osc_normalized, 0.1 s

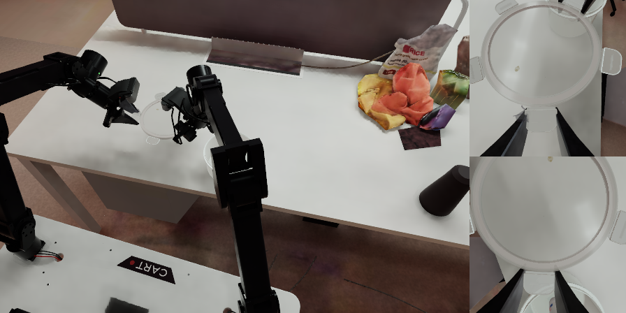R 405 5 123, 15 41 -90, 94 -35 -1, 34. L 411 184 121, 18 -61 -77, -96 -28 0, 34. Camera -138 -290 832, 56 17 -81, 29 -96 0

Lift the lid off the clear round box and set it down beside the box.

[0.015, 0.091, -0.109, 0.002, -0.002, -0.001, 1.00, 0.015, 0.092, -0.105, 0.000, 0.000, 0.000, 1.00]
